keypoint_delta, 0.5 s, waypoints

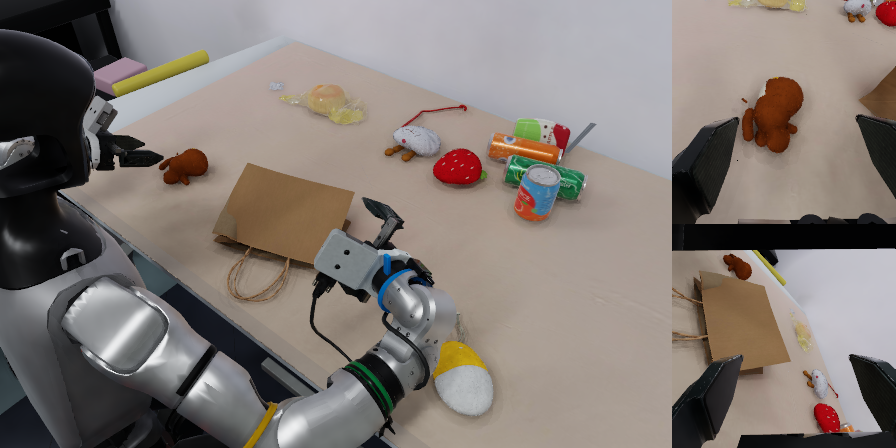R 19 472 488, -42 12 90, 50 -79 34, 81. L -340 547 771, 74 40 54, 64 -18 -74, 81. Camera 640, 0 69 73, 100 0 0

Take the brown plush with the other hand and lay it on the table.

R500500500498503499502496502 L492488495503498496498499504
